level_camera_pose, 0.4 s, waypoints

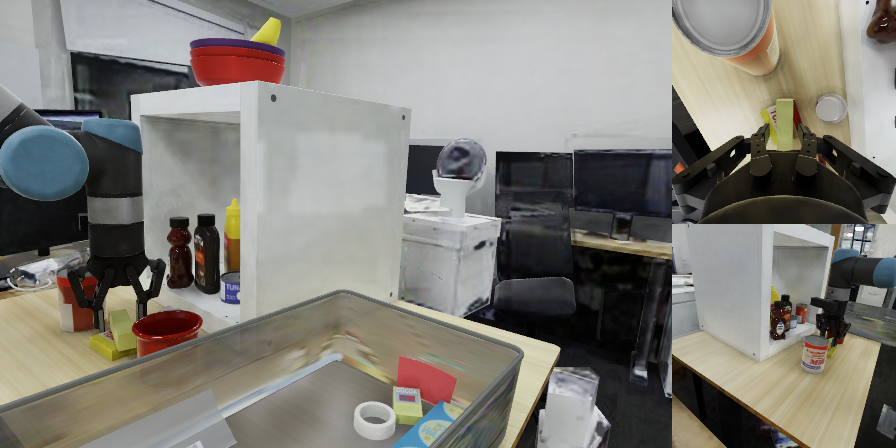R -328 279 620, -1 100 0, 83 1 56, 45. Camera 330, 1 18 98, 100 -4 0
R418570405499600500583501556045

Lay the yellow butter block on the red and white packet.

R417553403499600500583501556045
